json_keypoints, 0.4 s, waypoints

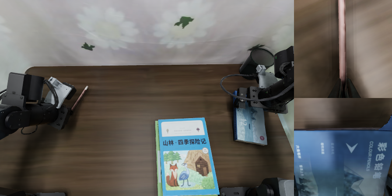R 285 -379 42, 15 -2 -99, -16 -99 0, 97. L 278 256 31, 41 -18 -90, -42 -91 -1, 6. Camera 56 -3 565, 45 -2 -89, -2 -100 1
{"right": {"points": [266.5, -376.3, 160.2, 294.3, -321.2, 41.7, 275.8, -437.2, 41.7]}, "left": {"points": [228.8, 277.7, 138.4, 272.0, 244.0, 30.8, 283.0, 267.9, 31.0]}}

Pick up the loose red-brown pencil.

{"right": {"points": [266.4, -376.1, 173.7, 300.3, -325.0, 56.4, 282.6, -435.6, 56.6]}, "left": {"points": [227.0, 278.8, 152.6, 279.0, 247.6, 48.6, 287.3, 265.7, 49.2]}}
